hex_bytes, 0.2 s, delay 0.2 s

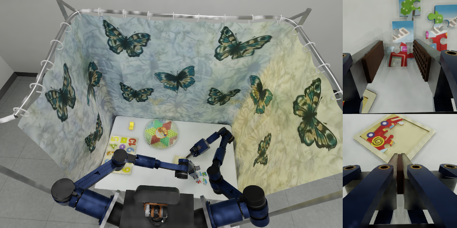R 152 1368 548, -69 64 -34, -44 0 90, 0. L 199 1366 426, 33 94 9, 25 0 -97, 38. Camera 1390, 1 82 57, 100 -2 0

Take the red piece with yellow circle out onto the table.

800800800800800800FFF8167F77C28008008007C8
